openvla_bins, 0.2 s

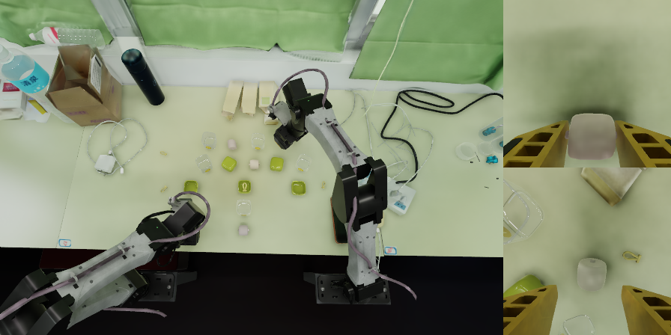R 122 -104 919, -12 18 98, 75 -63 20, 53. L -204 196 868, 1 13 99, 100 1 -1, 37. Camera 903, -1 -32 -95

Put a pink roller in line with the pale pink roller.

129 133 139 126 131 135 141 128 128 128 128 128 128 65
